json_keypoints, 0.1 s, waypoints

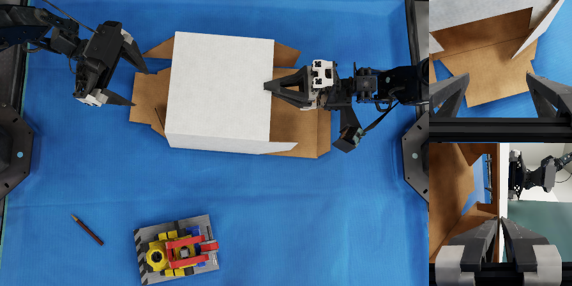R 117 -95 125, 0 100 -10, -2 10 100, 3. L 132 165 73, -24 -67 -70, -94 33 0, 66. Camera -129 24 789, 20 -2 -98, 1 -100 2
{"right": {"points": [117.2, -214.4, 136.5, 117.2, -96.0, 113.6, 116.8, -93.8, 136.1]}, "left": {"points": [160.5, 246.0, 157.6, 91.6, 179.6, 73.3, 172.9, 151.2, 73.3]}}

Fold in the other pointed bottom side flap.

{"right": {"points": [119.8, -213.9, 133.7, 120.9, -95.7, 110.8, 120.5, -93.5, 130.7]}, "left": {"points": [209.9, 251.6, 162.3, 141.8, 184.7, 77.9, 222.9, 156.5, 78.5]}}
